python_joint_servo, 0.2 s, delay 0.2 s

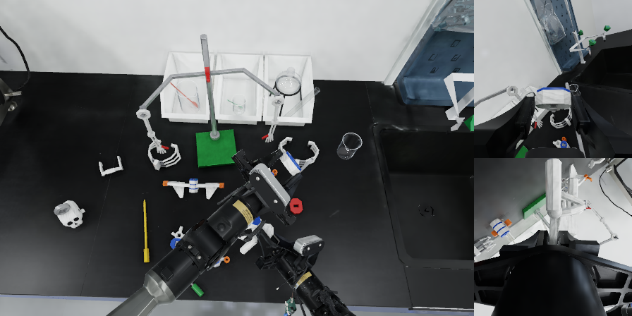R joints 27 102 -30 -12 -53 47, 357 -73 110, 78 59 -23, -34 70 63, 8. L joints -42 109 -92 5 -3 17, 439 -98 303, 74 -65 -16, -65 -64 -41, 43. Camera 170 -13 839, 47 2 -88, 4 -100 0
right.servo_j([0.469, 1.786, -0.518, -0.201, -0.926, 0.821])
right.gripper.move(0.008)
left.servo_j([-0.733, 1.909, -1.601, 0.093, -0.046, 0.290])
left.gripper.move(0.043)

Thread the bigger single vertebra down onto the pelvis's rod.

right.servo_j([0.471, 1.786, -0.518, -0.201, -0.926, 0.819])
right.gripper.move(0.000)
left.servo_j([-0.762, 2.018, -1.685, 0.051, -0.374, 0.191])
left.gripper.move(0.000)
